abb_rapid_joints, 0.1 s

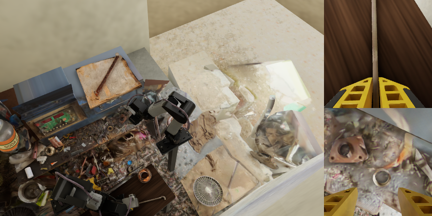R joints 28 78 23 0 5 0, 262 -182 46, 53 20 -83, 43 -90 6, 51. L joints -135 108 20 30 -16 -24, -174 70 -39, -16 -55 -82, -96 28 -1, 7. Camera -398 6 1256, 44 -26 -86, -50 -86 0
T_ROB_R: MoveAbsJ [28.0,78.4,23.0,-0.5,4.6,-0.1], vmax, fine, tool0;
T_ROB_R: g_MoveTo 50.9;
T_ROB_L: MoveAbsJ [-135.4,108.4,20.1,29.6,-15.8,-24.3], vmax, fine, tool0;
T_ROB_L: g_MoveTo 6.8;

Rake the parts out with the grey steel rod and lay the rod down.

T_ROB_R: MoveAbsJ [28.0,78.4,23.1,-0.5,4.9,0.1], vmax, fine, tool0;
T_ROB_R: g_MoveTo 49.7;
T_ROB_L: MoveAbsJ [-135.2,108.3,20.4,29.3,-15.8,-24.2], vmax, fine, tool0;
T_ROB_L: g_MoveTo 0.0;
